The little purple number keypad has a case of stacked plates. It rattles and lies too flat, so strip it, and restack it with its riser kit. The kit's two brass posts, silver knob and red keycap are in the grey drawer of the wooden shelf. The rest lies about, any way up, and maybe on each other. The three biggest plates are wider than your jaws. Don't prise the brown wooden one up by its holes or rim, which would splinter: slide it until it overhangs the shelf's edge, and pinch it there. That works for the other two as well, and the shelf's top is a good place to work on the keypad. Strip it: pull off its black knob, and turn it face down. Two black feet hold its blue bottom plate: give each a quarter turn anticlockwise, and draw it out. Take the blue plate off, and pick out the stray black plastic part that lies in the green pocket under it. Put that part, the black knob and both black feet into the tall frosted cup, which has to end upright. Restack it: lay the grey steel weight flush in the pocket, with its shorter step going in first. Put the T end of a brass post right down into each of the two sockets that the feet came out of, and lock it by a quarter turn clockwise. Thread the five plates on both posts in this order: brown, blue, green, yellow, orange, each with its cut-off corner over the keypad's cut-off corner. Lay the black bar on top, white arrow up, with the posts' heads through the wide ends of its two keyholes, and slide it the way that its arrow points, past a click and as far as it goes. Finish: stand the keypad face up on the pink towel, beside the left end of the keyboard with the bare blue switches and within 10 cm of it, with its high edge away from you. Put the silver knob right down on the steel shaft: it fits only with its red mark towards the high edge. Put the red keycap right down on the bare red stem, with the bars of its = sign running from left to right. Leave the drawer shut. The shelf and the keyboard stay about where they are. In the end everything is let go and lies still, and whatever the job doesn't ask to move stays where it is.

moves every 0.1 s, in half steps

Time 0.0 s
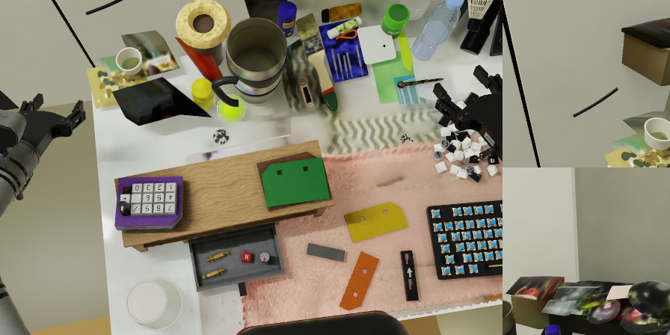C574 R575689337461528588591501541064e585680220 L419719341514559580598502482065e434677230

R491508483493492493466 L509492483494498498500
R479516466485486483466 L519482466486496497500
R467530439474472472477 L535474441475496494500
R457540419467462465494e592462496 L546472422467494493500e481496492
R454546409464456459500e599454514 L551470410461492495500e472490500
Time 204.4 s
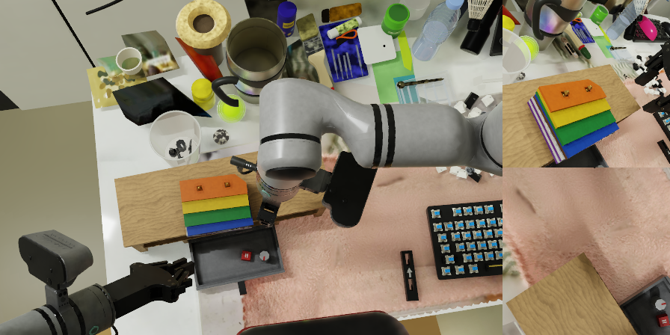C574 R510704294499600503460503408043e563619291 L477700271566564539575446462011e422603266

R617518480498560500500e616532500
R617528478498560500500
R617532478498560500500
R612540477498558500500
R612544477498558500500
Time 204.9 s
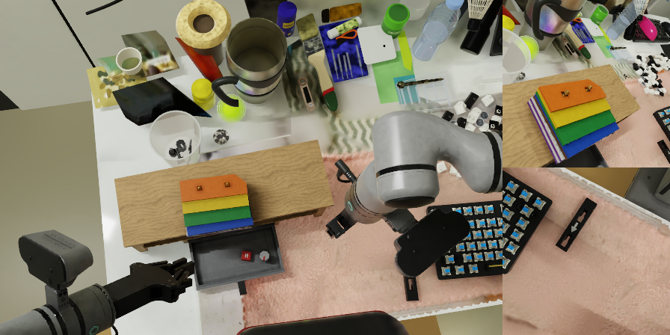C574 R538712288499600502418501443043e590626287 L477700271566564539575446462011e422603266

R608548477498558500500
R608552477498558500500
R601556478498552500500
R595558478498548498500
R569548482498536500500
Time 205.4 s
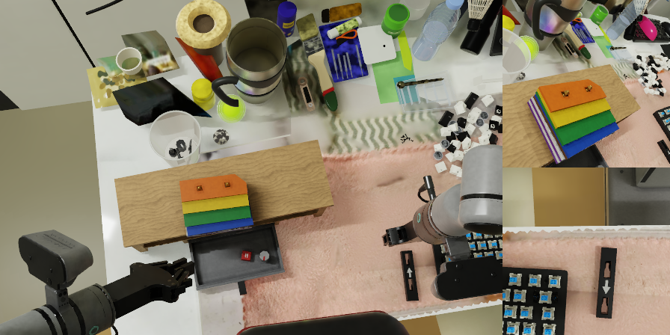C574 R562726283500600501401500486043e612631273 L477700271566564539575446462011e422603266

R549536484498524500500
R525518492500514500500
R510506497
hold
hold
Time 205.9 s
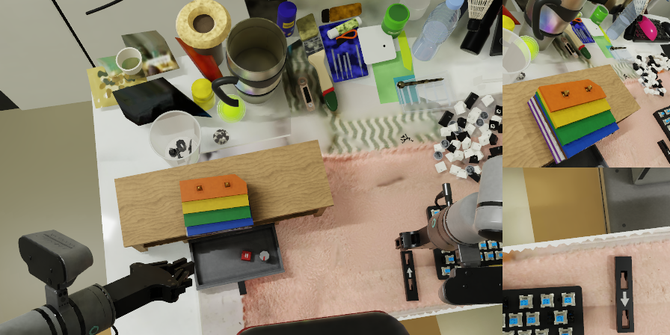C574 R567729281500600501400500495043e616633268 L477700271566564539575446462011e422603266

hold
R501514486500500500489
R502528474500500500489
R500546454498500500492
R500556446
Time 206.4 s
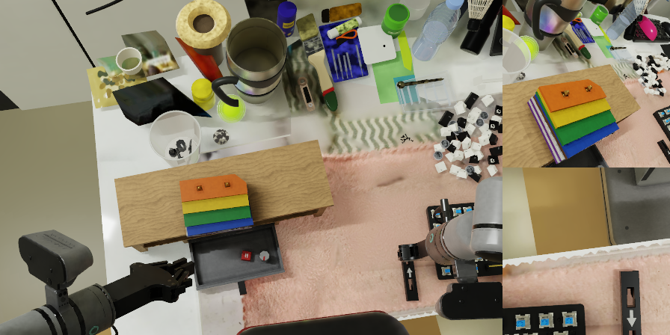C574 R568736276501600501400501495033e616638265 L477700271566564539575446462011e422603266

R498554454
R497548468
R499538486
R497530492
R498516500
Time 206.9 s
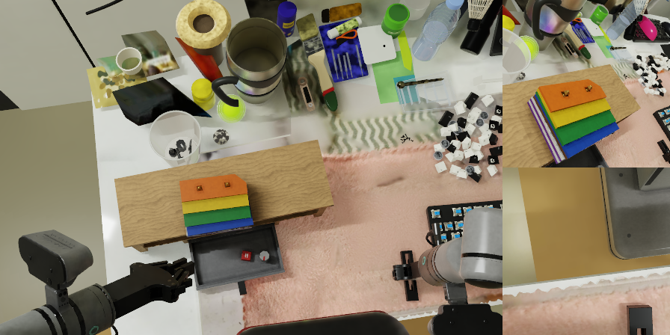C574 R568746271500600501400500495033e616645261 L477700271566564539575446462011e422603266

R498506496
hold
hold
hold
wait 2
R502500500500500500467
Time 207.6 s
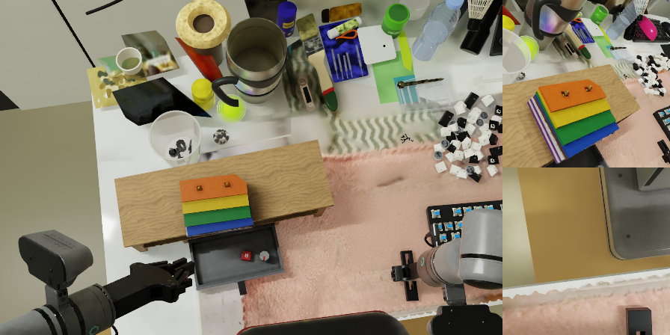C574 R567747270500600501400500495027e616646261 L477700271566564539575446462011e422603266

R502500500500500500467
R500500500500500500480
R500500500500500500482
R500500500500500500482
R500500500500500500482
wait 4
R502482500 L502500502500500500489
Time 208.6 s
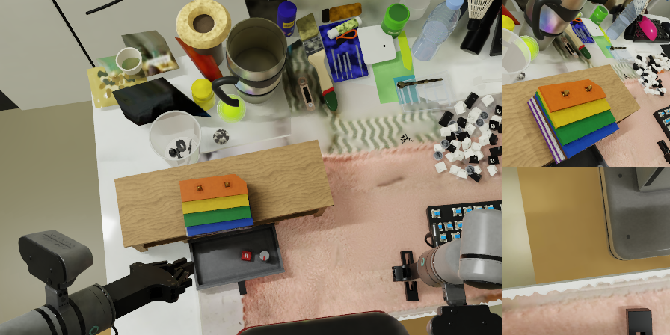C574 R567747270500600501400500495019e616646261 L477700271566564539575446462011e422603266

R502466500 L502500506500500500489
R497454506500496500490 L502500506
R489450509500492498490
R465446519502478500490
R448442524502468500490
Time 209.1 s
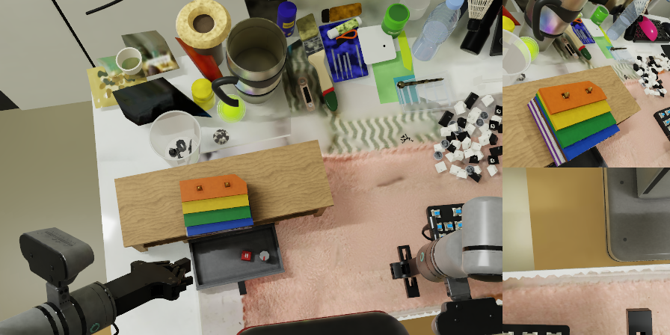C574 R564736271500600500401500487019e615640266 L477700272566564539575446462000e422602266

R430438532502460500490
R418436533500452502490
R413436535502450502490
R413438535502452500490
R409442536502450500490
